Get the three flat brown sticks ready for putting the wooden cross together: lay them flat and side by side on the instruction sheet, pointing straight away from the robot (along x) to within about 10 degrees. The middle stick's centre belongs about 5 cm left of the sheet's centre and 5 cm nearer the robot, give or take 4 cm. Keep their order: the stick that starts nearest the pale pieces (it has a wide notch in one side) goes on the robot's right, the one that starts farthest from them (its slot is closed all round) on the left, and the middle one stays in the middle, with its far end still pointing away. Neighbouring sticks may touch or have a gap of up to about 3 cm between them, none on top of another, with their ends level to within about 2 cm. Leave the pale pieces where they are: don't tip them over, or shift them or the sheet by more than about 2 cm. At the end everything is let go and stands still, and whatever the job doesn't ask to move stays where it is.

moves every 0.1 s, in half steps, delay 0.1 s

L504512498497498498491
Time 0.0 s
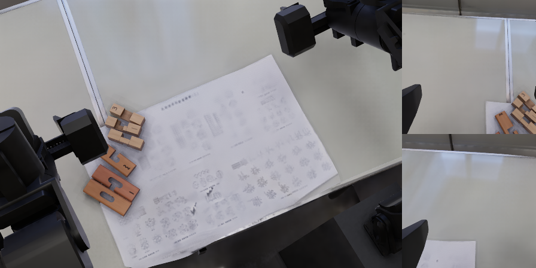C572 R541665358464566566588501547087 L440662303463564567588502547086

L510524497495496496491
L521552493487490487500
L527570491480484480500
L535594487471476469500
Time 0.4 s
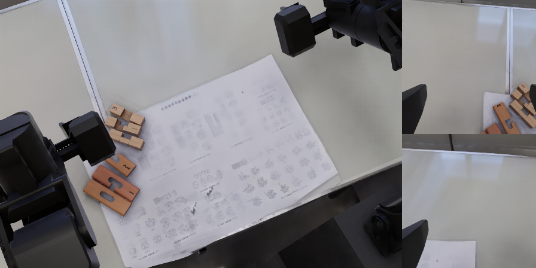C572 R541665358464566566588501547087 L443669302464570561586500551079

L541608484461470462500
L542610482456466458500
L541604484455464457500
L542604485456466458500
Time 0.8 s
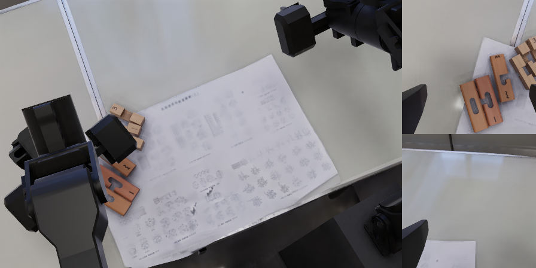C572 R541665358464566566588501547087 L451690299474591532572496569078

L545606484459466458500
L541596486466472466500
L536584490473478473500
L525558494484488485500
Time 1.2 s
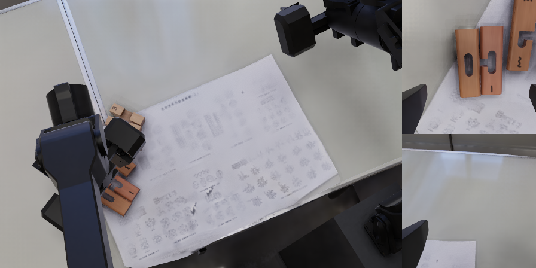C572 R541665358464566566588501547087 L459710295495600503555501584078

L516540495492494491500
L507516498
L503506500
hold
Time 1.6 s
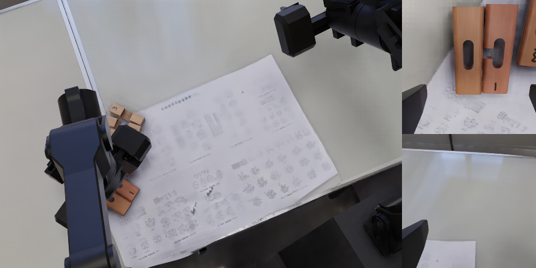C572 R541665358464566566588501547087 L462717294500600496551503586078

hold
L507506501
L514512501
L518528499
L518542499
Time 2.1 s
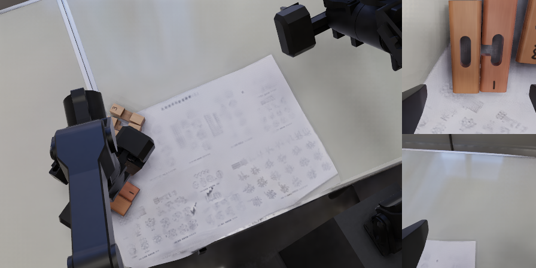C572 R541665358464566566588501547087 L463719294500600496551503586078

L511542499
L503534500
L499524502
L499518502
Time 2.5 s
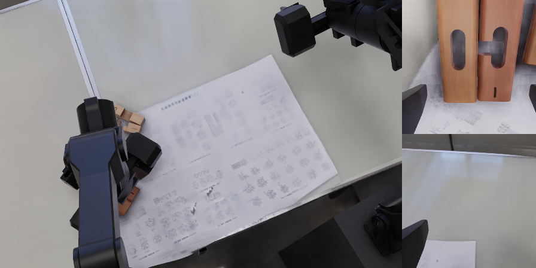C572 R541665358464566566588501547087 L465726294500600497551503586078

L500510500
L502504501
hold
hold
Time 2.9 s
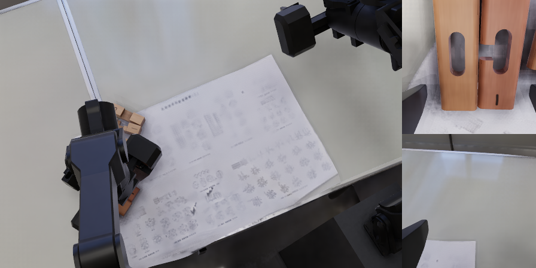C572 R541665358464566566588501547087 L465728294500600497551503586078

L500500500500500500495
L500500500500500500495
L500500500500500500490
L500500500500500500490
L500500500500500500490
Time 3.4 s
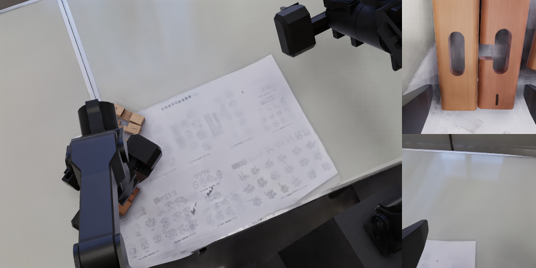C572 R541665358464566566588501547087 L465728294500600496551503586064

L500500500501500498490
L500500500500500500490
L500500500500500500490
L500500500500500500490
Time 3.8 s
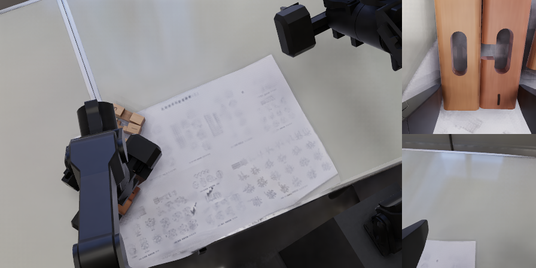C572 R541665358464566566588501547087 L465728294500600497551503586055

L500500500500500500495
L500500500500500500490
L500500500500500500495
L500500500500500500495
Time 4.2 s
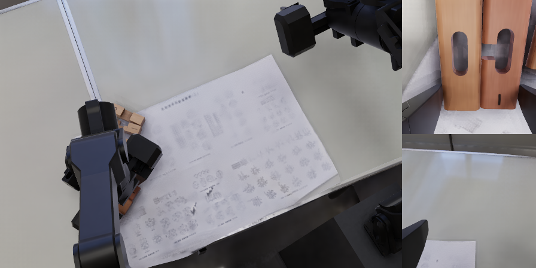C572 R541665358464566566588501547087 L465728294500600497551503586054

L500488500500500500495
L500478500500500500505
L507456501503504500500
L517440498500508500500
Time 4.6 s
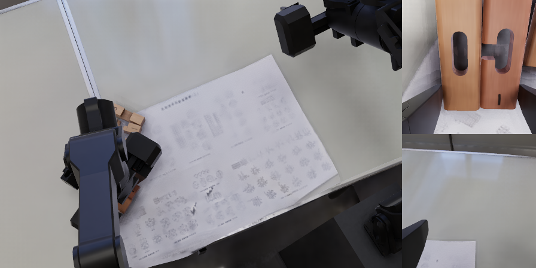C572 R541665358464566566588501548087 L465725294500600497551503586054

L555454492500530500500
L589476486500550500500
L610494479500562500500
L610500479500562500500
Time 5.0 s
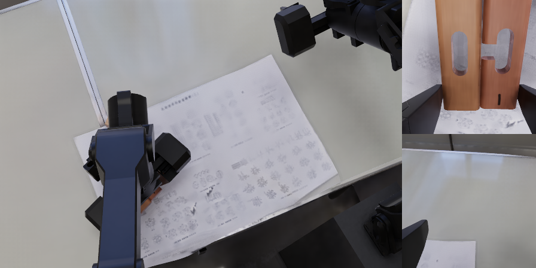C572 R541665358464566566588501548087 L478718292500600497571503571054

L595520483500544500500
L577536486500528500500
L539542492500510500500
L515542497
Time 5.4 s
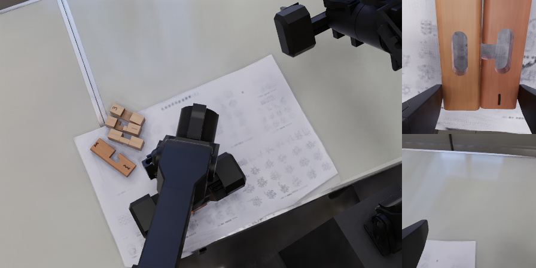C572 R541665358464566566588501548087 L495722289499600497587502549054

L501532498
L500522500
L499510502
hold
